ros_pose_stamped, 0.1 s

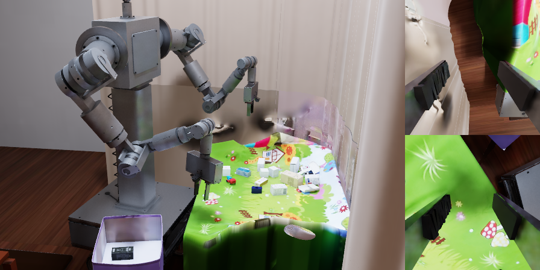R 415 -310 106, -7 -8 -99, -90 43 3, 51. L 407 534 218, 0 0 -100, 0 -100 0, 59. Camera 943 -1737 923, -32 88 -34, 94 34 0
right_pose: {position: {x: 0.4154, y: -0.3102, z: 0.1057}, orientation: {x: 0.535, y: -0.844, z: 0.015, w: 0.048}}
right_gripper: {position: 0.0511}
left_pose: {position: {x: 0.4073, y: 0.5342, z: 0.2180}, orientation: {x: -1.000, y: 0.001, z: 0.002, w: 0.001}}
left_gripper: {position: 0.0589}

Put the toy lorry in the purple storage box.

right_pose: {position: {x: 0.4461, y: -0.2023, z: 0.1004}, orientation: {x: 0.702, y: -0.712, z: 0.011, w: -0.006}}
right_gripper: {position: 0.0513}
left_gripper: {position: 0.0578}
